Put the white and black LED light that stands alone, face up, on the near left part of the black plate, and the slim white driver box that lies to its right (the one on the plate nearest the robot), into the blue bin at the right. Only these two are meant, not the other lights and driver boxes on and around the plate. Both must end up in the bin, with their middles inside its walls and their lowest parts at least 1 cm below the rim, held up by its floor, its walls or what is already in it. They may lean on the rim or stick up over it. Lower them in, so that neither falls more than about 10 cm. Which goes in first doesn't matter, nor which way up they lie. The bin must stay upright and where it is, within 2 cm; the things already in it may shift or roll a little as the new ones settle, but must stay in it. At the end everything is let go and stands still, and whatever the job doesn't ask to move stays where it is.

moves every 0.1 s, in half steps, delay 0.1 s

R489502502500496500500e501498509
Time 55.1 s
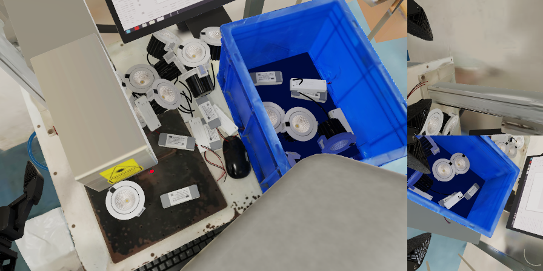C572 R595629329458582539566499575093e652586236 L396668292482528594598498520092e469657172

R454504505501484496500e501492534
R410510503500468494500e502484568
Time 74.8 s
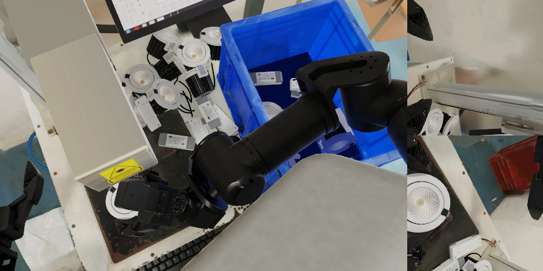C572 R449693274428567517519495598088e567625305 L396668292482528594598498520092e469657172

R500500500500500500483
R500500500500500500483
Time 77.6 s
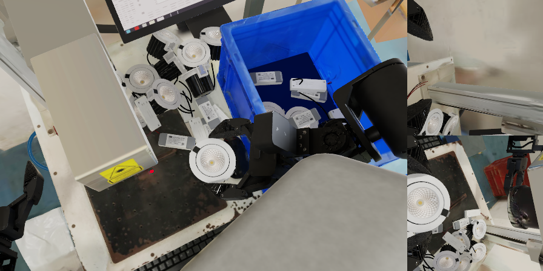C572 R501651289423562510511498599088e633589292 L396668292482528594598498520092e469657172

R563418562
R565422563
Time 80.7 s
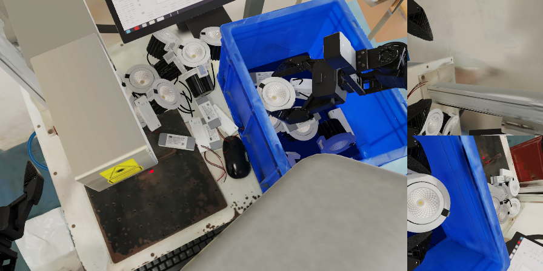C572 R535673329426567512512496599088e644587277 L396668292482528594598498520092e469657172

R500510500
R501512498
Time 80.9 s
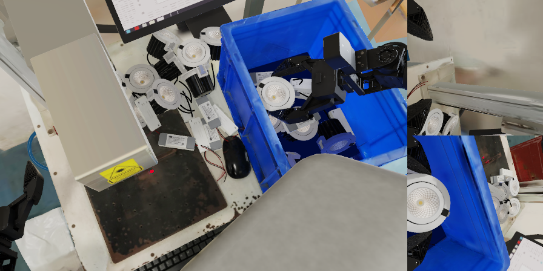C572 R535674330426567512512495599088e644587277 L396668292482528594598498520092e469657172

R501512498
R501510498
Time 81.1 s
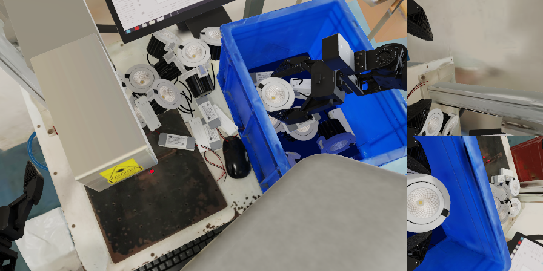C572 R535674330426567512512495599088e643587278 L396668292482528594598498520092e469657172

R501510498
R501510496
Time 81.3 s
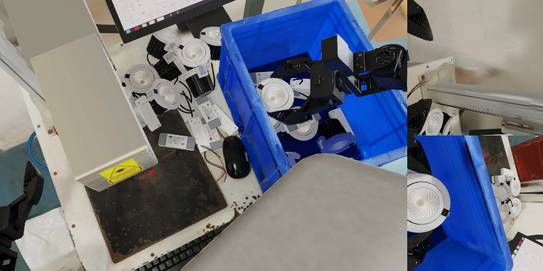C572 R535675330426567512512495599088e643587278 L396668292482528594598498520092e469657172

R501512496
R501510498
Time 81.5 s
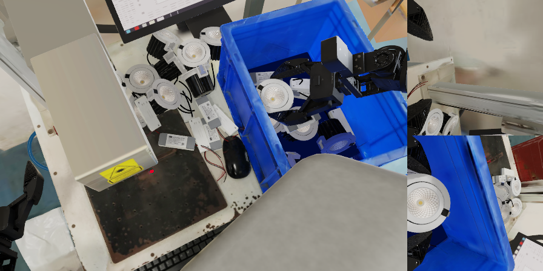C572 R535676329426567512512495599088e643588278 L396668292482528594598498520092e469657172

R501510498
R501510498
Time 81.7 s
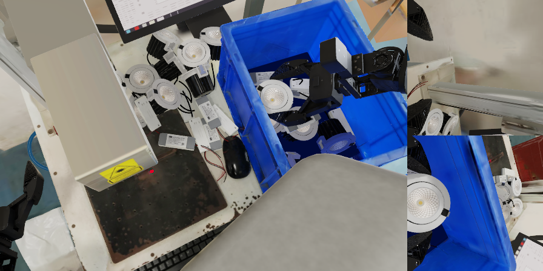C572 R535677329426567512512495599088e643588279 L396668292482528594598498520092e469657172

R501512498
R501512498
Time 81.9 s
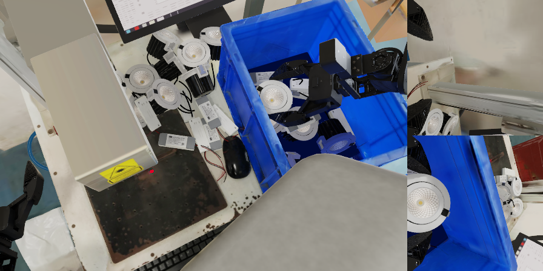C572 R534677330426566512512495599088e643588279 L396668292482528594598498520092e469657172

R504516495
R500500500500500500490
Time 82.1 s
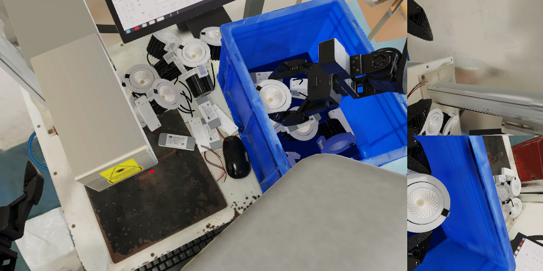C572 R533677330426566513512495599088e642588279 L396668292482528594598498520092e469657172

R500500500
hold
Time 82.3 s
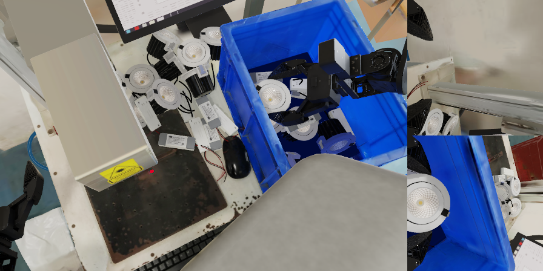C572 R534677330426566513512495599088e642588279 L396668292482528594598498520092e469657172

hold
R501502498500500500514
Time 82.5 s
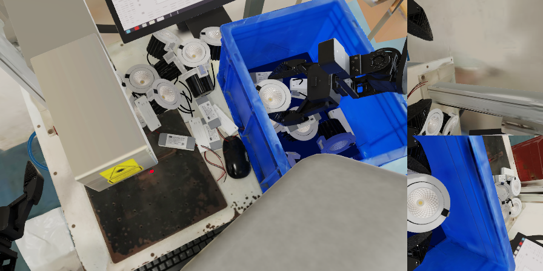C572 R534677330426566513512495599088e642588279 L396668292482528594598498520092e469657172

R501502498500500500505
hold
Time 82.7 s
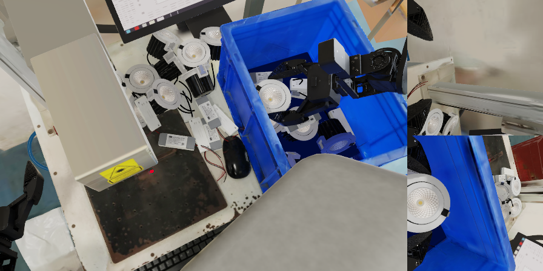C572 R533677330426566513512495599090e642588279 L396668292482528594598498520092e469657172

hold
hold
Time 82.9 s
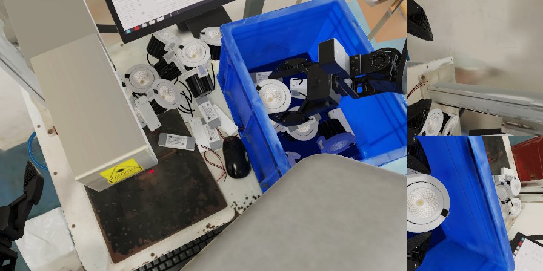C572 R533677330426566513512495599091e642588279 L396668292482528594598498520092e469657172

hold
hold
R510478497
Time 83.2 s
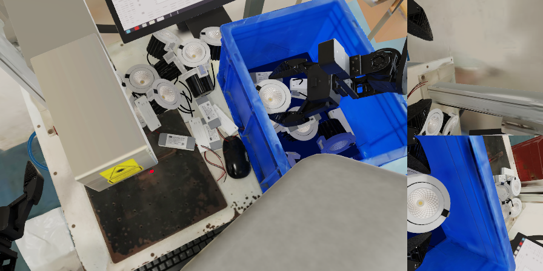C572 R534677330426566513512495599091e643588279 L396668292482528594598498520092e469657172

R521454494
R528424497
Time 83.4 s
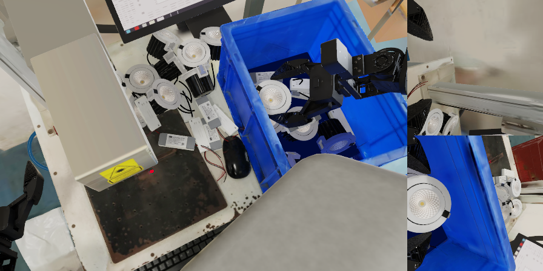C572 R536673329426566512512495599091e644587276 L396668292482528594598498520092e469657172

R535410497
R537402498
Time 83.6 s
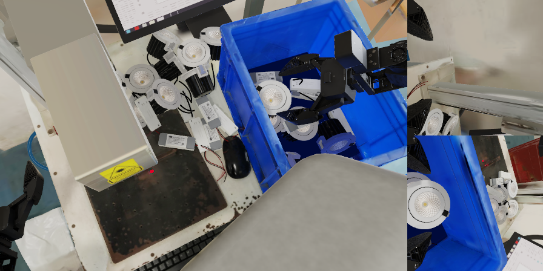C572 R539667328426566512512496599091e647585271 L396668292482528594598498520092e469657172

R537402498
R530416498
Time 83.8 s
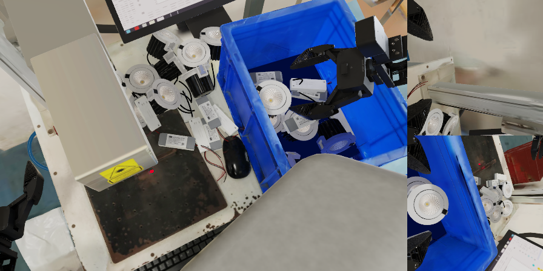C572 R543658327426566512512496599091e649583264 L396668292482528594598498520092e469657172

R523432500
R513464500
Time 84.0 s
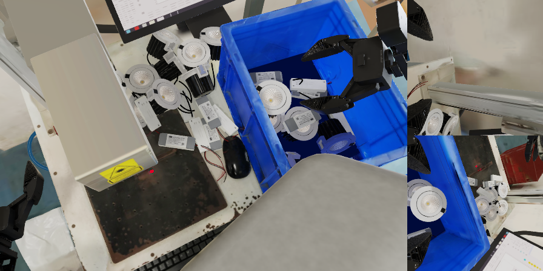C572 R547649326426566512512495599091e650582258 L396668292482528594598498520092e469657172

R503486503
hold
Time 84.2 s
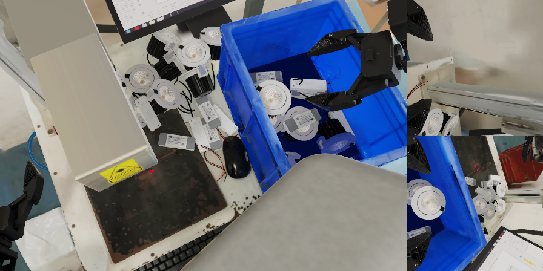C572 R547648327426566513512495599091e651581257 L396668292482528594598498520092e469657172

hold
hold
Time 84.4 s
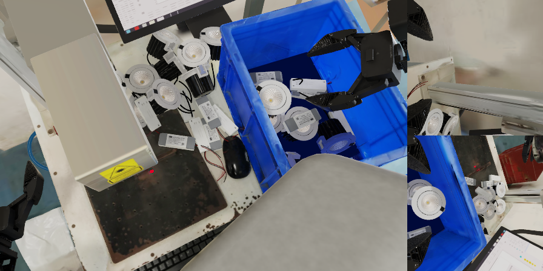C572 R547647327426566513512495599091e651581257 L396668292482528594598498520092e469657172

hold
hold
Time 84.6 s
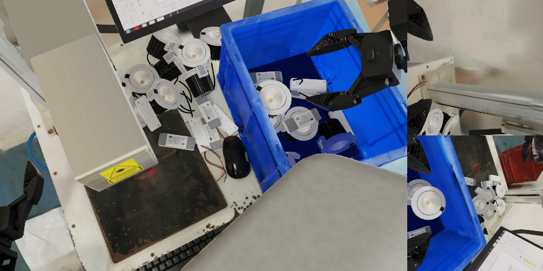C572 R547647327426566513512495599091e651581257 L396668292482528594598498520092e469657172

hold
hold
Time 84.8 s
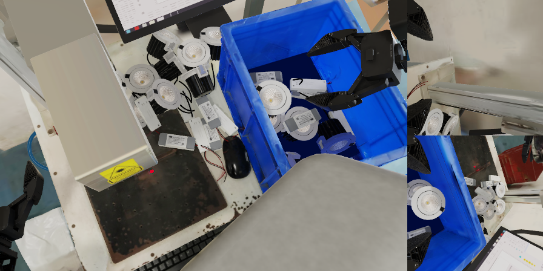C572 R547647327426566513512495599091e651581257 L396668292482528594598498520092e469657172

hold
hold
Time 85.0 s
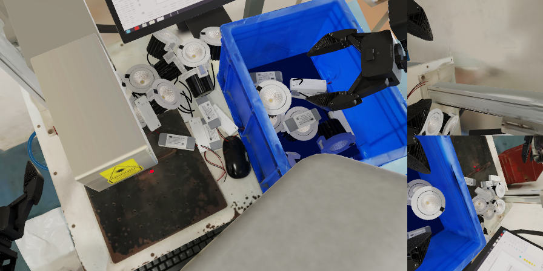C572 R547647327426566513512495599091e651581257 L396668292482528594598498520092e469657172

hold
hold
